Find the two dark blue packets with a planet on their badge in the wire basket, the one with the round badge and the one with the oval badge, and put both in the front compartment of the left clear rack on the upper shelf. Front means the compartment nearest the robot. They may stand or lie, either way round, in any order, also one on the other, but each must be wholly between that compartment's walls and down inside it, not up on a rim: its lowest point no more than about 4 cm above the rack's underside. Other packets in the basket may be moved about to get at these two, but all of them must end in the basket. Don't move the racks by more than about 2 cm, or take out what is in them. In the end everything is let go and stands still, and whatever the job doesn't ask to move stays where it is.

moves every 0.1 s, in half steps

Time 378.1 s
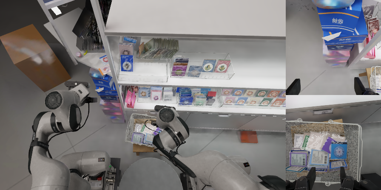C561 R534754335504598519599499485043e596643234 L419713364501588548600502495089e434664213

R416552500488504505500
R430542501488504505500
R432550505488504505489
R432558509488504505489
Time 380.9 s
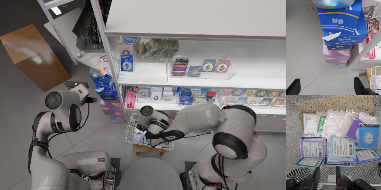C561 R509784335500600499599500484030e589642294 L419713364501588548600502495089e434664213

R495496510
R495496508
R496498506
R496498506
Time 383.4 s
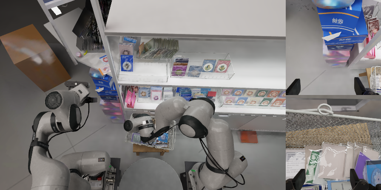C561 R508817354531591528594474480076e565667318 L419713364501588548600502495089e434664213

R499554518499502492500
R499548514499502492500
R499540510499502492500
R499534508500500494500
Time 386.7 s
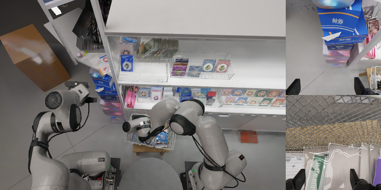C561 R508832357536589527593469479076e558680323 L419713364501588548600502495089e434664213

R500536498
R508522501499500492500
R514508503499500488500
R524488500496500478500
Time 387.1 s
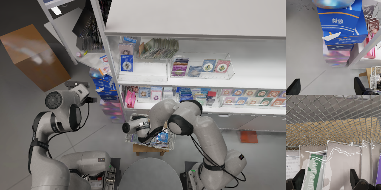C561 R510835357540588527591465479076e557683324 L419713364501588548600502495089e434664213

R530474498494500470500
R535464491490500467500
R539460487487500465500
R539456485488500469500
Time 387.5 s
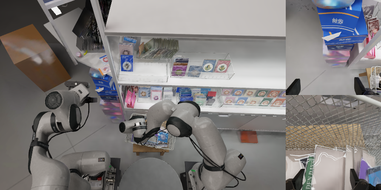C561 R516830357554580525584450479076e555683322 L419713364501588548600502495089e434664213

R537452485488500473500
R537446485488500479487
R537440485489500483487
R549438484491500491480
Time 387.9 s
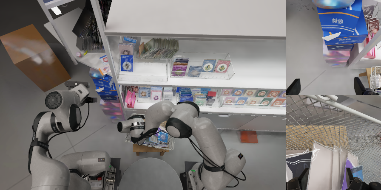C561 R520825356562575523578441481064e554683321 L419713364501588548600502495089e434664213

R561436484494500496489
R579446478496500504485
R596454473497500512494
R602466471497500520495
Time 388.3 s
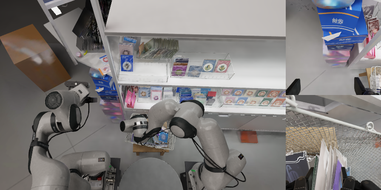C561 R528819355563574522578440482048e558675320 L419713364501588548600502495089e434664213

R606474470500500528500
R604478475504500530500
R600482475506500528500
R592484473506500526500
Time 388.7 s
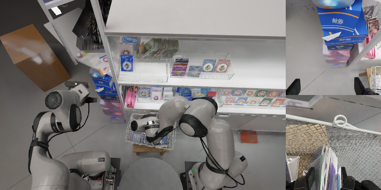C561 R541818353555581523584449481048e568665318 L419713364501588548600502495089e434664213

R582486474506500524500
R568488475504498522500
R557488478503498520500
R531478482503500518500
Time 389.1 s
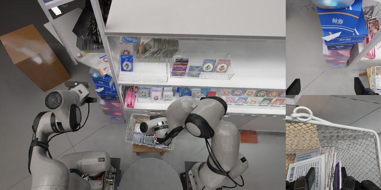C561 R550818351549584524587455480048e573659315 L419713364501588548600502495089e434664213

R509470485503500518500
R481454489503500520500
R463442491506500524500
R442440480506494532506
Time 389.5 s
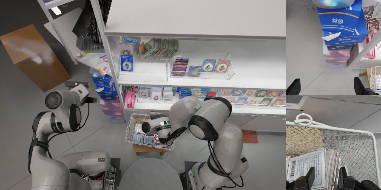C561 R546814351542587527590462480049e576655312 L419713364501588548600502495089e434664213

R431440467505488538506
R451454463502490530505
R453464457504486532516
R447472454504482534516
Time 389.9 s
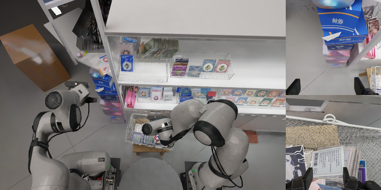C561 R537809348530591530595474485054e578651306 L419713364501588548600502495089e434664213

R457480457504484530516
R455480453504484530508
R453480455504484530500
R453480457502484528500
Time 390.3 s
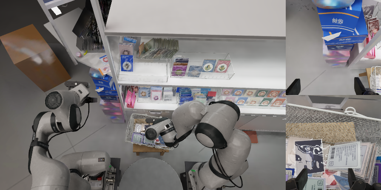C561 R527808344512593535599489494070e578649304 L419713364501588548600502495089e434664213

R459480459502486526500
R467480462502488522500
R473482464501490520500
R480482467501490516500
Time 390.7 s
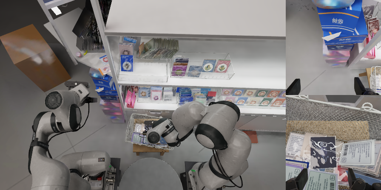C561 R521807341502593537600498500070e578649303 L419713364501588548600502495089e434664213

R488484473499494512500
R492484472499494512500
R490484475499494512500
R488484473499494512500
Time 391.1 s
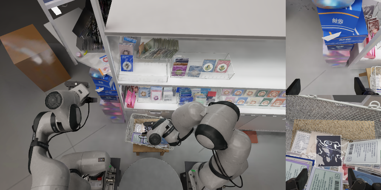C561 R519806339497593538600501503070e578649303 L419713364501588548600502495089e434664213

R488484473499494512500
R488484475499496512500
R492484476499496510500
R497486480497498508500
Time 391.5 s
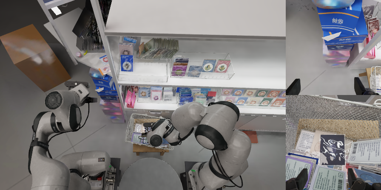C561 R517806338494592538600504505070e578649303 L419713364501588548600502495089e434664213

R499486482496498506500
R501486482496498506500
R501486482496498506500
R501486482496498506500
R501486484496498506500
R501486484496498506500
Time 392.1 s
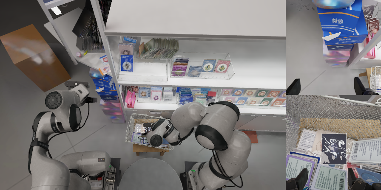C561 R516806338493592538600505506070e578649302 L419713364501588548600502495089e434664213

R505488486
R507490487
R509492487
R509492487
R509492487
R509492487
R509492487
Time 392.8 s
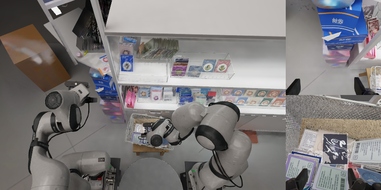C561 R516805337492592538600506506070e578648302 L419713364501588548600502495089e434664213

R509492487
R509492489
R510494495
R508496499
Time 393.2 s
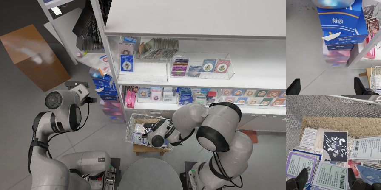C561 R516805336491592537600507506070e579647301 L419713364501588548600502495089e434664213

R506498502
R504500502
hold
hold
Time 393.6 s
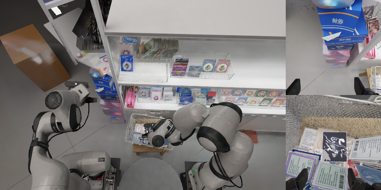C561 R517804336491592537600507506070e579647301 L419713364501588548600502495089e434664213

hold
hold
hold
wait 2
R497520520502500500505
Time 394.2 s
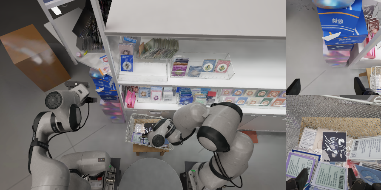C561 R517804336491592537600507506071e579648301 L419713364501588548600502495089e434664213

R497542540502500500505
R496562560502502502518
R493582577500502500515
R490590581500504500511
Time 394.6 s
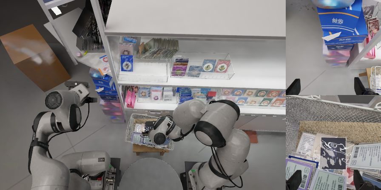C561 R518809342489592538599509507088e578651307 L419713364501588548600502495089e434664213

R488598579
R485602575
R484586559
R485584549
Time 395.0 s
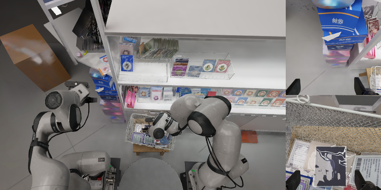C561 R518819351489592537599509506089e576660318 L419713364501588548600502495089e434664213

R487578539502502500500
R488564531
R492562525
R493558521
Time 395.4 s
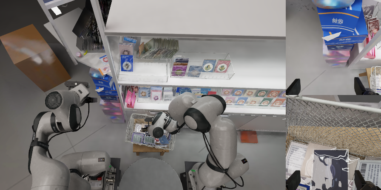C561 R517826354489592537599510506089e575666323 L419713364501588548600502495089e434664213

R495552518e499550540
R495550518e503546540
R495546514
R493542513
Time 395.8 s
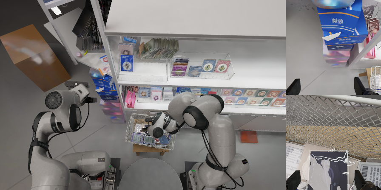C561 R517830356489592537599509506089e575670327 L419713364501588548600502495089e434664213

R493536511
R491534509
R491536509
R491532509e508536528
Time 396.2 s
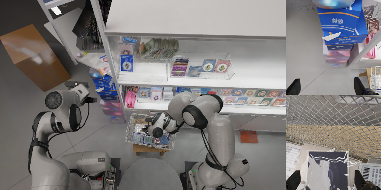C561 R517832356489592537599509506089e575672329 L419713364501588548600502495089e434664213

R493530509e508532526
R494526506
R497522508
R497520508
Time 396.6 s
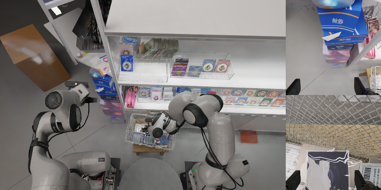C561 R517833356489592537599510505089e577673330 L419713364501588548600502495089e434664213

R494518506
R494518506
R494518506
R494518506
R494518504
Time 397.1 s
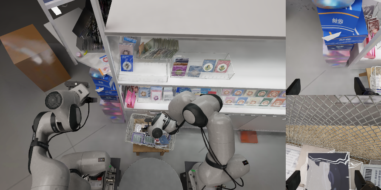C561 R516834357489592538599510505089e577674331 L419713364501588548600502495089e434664213

R496514502
R498510502
R500506502
R500506502
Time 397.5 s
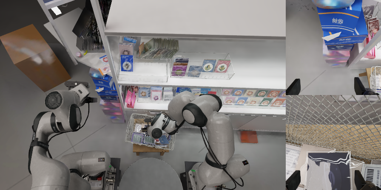C561 R516835357489592538599509505089e576675331 L419713364501588548600502495089e434664213

R500506502
R500506502
R500506502
R500506502
R500504502
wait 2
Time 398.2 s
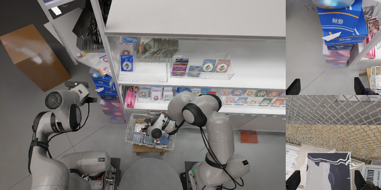C561 R516836357490592538599509505089e576676331 L419713364501588548600502495089e434664213

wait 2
R500508500
R500514500
R500516500
R498518500
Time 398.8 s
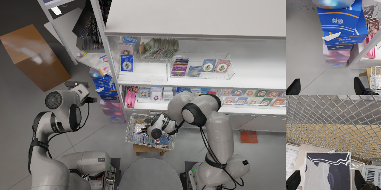C561 R516837357490592539599508506089e576677332 L419713364501588548600502495089e434664213

R498518500
R498518500e513522517
R498518500e515522519
R500514500
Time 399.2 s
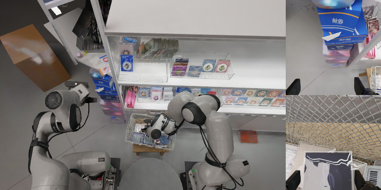C561 R516839357490592539599508506089e577679334 L419713364501588548600502495089e434664213

R500510500
R500506500500500500471
R498502500500498500471
R498500498500498500474
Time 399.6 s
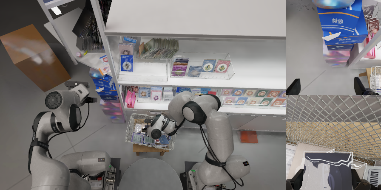C561 R516840357490592539599509506079e578680335 L419713364501588548600502495089e434664213

R500500498500500500481
R500500498500500500481
R500500498500500500481
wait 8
R500484498
R500466498
R502442494
R503416488
R504378472
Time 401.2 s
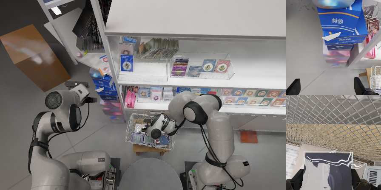C561 R515836357490592539599509506079e579676333 L419713364501588548600502495089e434664213

R507350457
R512336447
R522332444
R530348448
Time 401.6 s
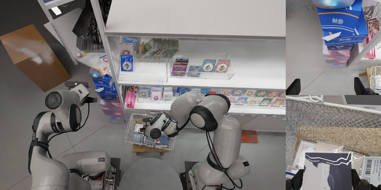C561 R512817351489592538599510506079e581662322 L419713364501588548600502495089e434664213

R533364454
R532404468
R529438480
R523464488
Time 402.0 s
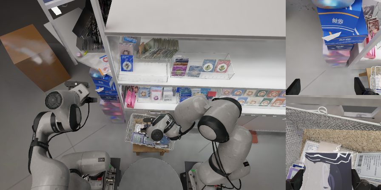C561 R515805347490591540599508507079e583651310 L419713364501588548600502495089e434664213

R517480491
R510486495
R504490498
R500490498
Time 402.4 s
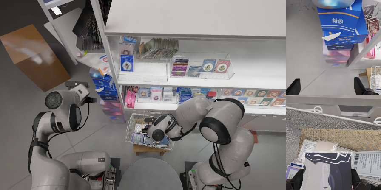C561 R517804346490591539600508506079e584649308 L419713364501588548600502495089e434664213

R498490498
R498490498
R498490498
R498490498
R498490498
R496490498
R498490500
R500492500
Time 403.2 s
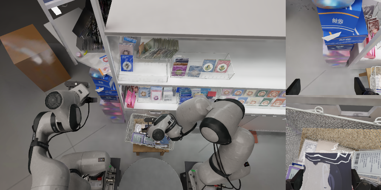C561 R516803346490592539599508506079e584649307 L419713364501588548600502495089e434664213

R500494500
R502496500
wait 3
R500496500
hold
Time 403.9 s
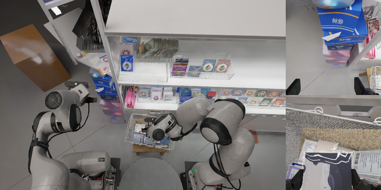C561 R516803346490592539599509506079e584649307 L419713364501588548600502495089e434664213

hold
hold
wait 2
R500468506
R501436512502502498490
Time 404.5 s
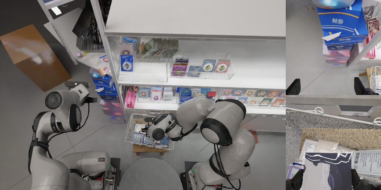C561 R516801346490592538599509505079e585648305 L419713364501588548600502495089e434664213

R504392522504504498490
R506358526508504495490
R512344525512502495490
R517378517512500495490
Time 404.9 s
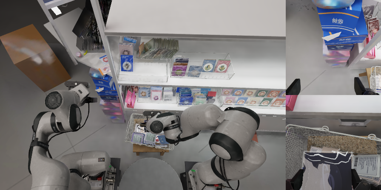C561 R515784350492592538600508502079e588641290 L419713364501588548600502495089e434664213

R521376515514500493490
R523374512510502493490
R517360515508502493490
R513344517509502491490
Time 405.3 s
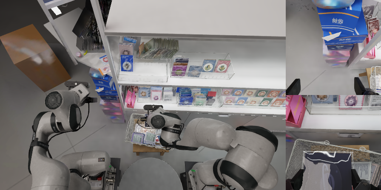C561 R516765355493591541600508501079e592637269 L419713364501588548600502495089e434664213

R513338513509504489490
R511338513507504489490
R507340514505504490490
R503344518501506490490
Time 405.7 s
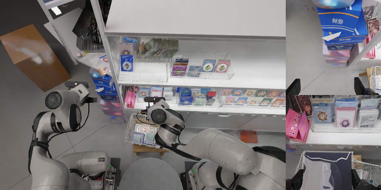C561 R518741358496588547600505499079e599637253 L419713364501588548600502495089e434664213

R502348522499506490490
R498352526499506490490
R494354532499504490490e500500500
R489358539497504492490e491498515
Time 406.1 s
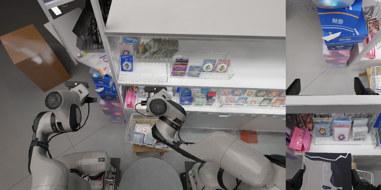C561 R519718363499586550600503497079e603638247 L419713364501588548600502495089e434664213

R487358547498502494490
R488364557500502494490
R488372563500502494490
R488392561498502494490
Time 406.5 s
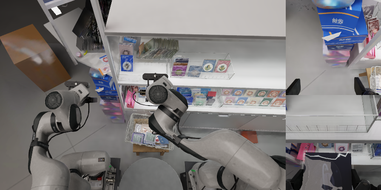C561 R518696369499584554600503497079e602638247 L419713364501588548600502495089e434664213

R486408559496502494490
R488430555496502494490
R490444553495504492490
R491456547495504492490
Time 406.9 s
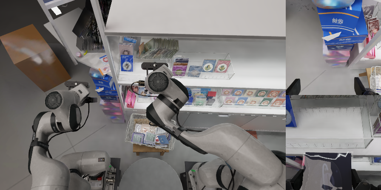C561 R516684374498584554600504497079e600637251 L419713364501588548600502495089e434664213

R495464542495504492490
R499478536495504492490
R502490528497504492490
R504500524497504490490
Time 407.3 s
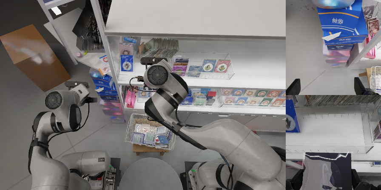C561 R515679377498584554600504498079e599637254 L419713364501588548600502495089e434664213

R505504520497504490490
R505504520497504490490
R505504518497504490490
R505504518497504490490
R505504518495504492490
R503506518495504492490
R503506518495504492490
R503506518495504492490
R505506518495504492490
R505506518497504492490
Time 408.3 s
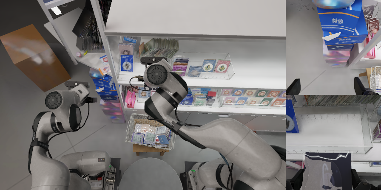C561 R515680377499584554600503497079e599637255 L419713364501588548600502495089e434664213

R503504516497504492490
R503502514498502494490
R503500512498504494490
R503500512500502494490
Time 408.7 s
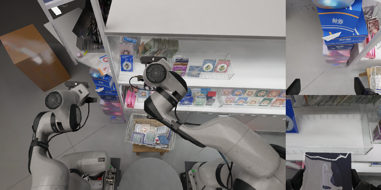C561 R515680378500585553600502497079e599637256 L419713364501588548600502495089e434664213

R503502512500502494490
R503502512500502494490
R503502510500502494490
R503502510498502494490
R503502510498502494490
R501502510498502494490
R501504510
R501504510
R505508540502502496490
R511512569506502496490
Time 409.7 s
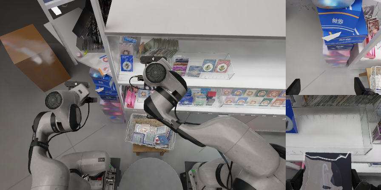C561 R516680379500584554600502497079e598637257 L419713364501588548600502495089e434664213

R509512574506502496490
R508514592508502497490
R505514602510502497490
R506514610512500497490
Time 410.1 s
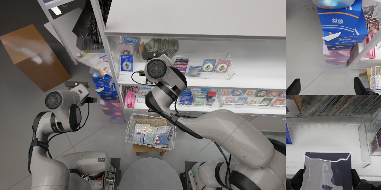C561 R518682389502582557600500496079e597636262 L419713364501588548600502495089e434664213

R504516616512500499490
R504518618512500499490
R500518608508502499490
R497518596
